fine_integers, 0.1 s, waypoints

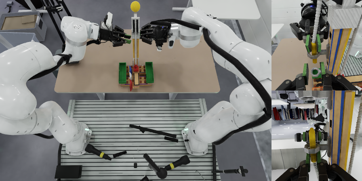R 441 3 376, -1 99 -10, -100 -1 -1, 12. L 443 43 340, 1 -94 -34, -100 -1 0, 26. Camera -192 -1 1043, 41 1 -91, 0 -100 -1
44091,269,37621,-12991,12700,11625,1243,44307,4344,33968,14736,-14544,10240,2610

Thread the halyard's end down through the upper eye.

44184,271,37281,-12991,12703,11595,15,44318,4339,33951,14840,-14412,10183,2593
